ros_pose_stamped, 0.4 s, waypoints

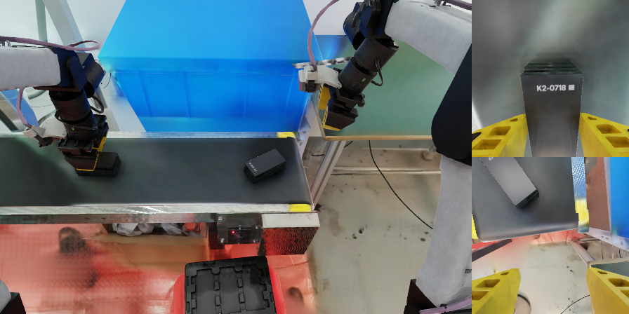R 420 -233 131, 2 31 -95, 99 -11 -2, 59. L 377 290 45, -1 9 -100, 100 -6 -1, 43. Camera -53 -5 577, 62 -4 -78, -4 -100 3
right_pose: {position: {x: 0.4202, y: -0.2331, z: 0.1312}, orientation: {x: -0.735, y: -0.660, z: -0.110, w: 0.109}}
right_gripper: {position: 0.0589}
left_pose: {position: {x: 0.3771, y: 0.2905, z: 0.0451}, orientation: {x: -0.726, y: -0.686, z: -0.030, w: 0.035}}
left_gripper: {position: 0.0434}

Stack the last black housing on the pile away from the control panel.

right_pose: {position: {x: 0.4202, y: -0.2331, z: 0.1311}, orientation: {x: -0.737, y: -0.658, z: -0.111, w: 0.107}}
right_gripper: {position: 0.0578}
left_pose: {position: {x: 0.3770, y: 0.2901, z: 0.0502}, orientation: {x: -0.726, y: -0.686, z: -0.034, w: 0.037}}
left_gripper: {position: 0.0638}
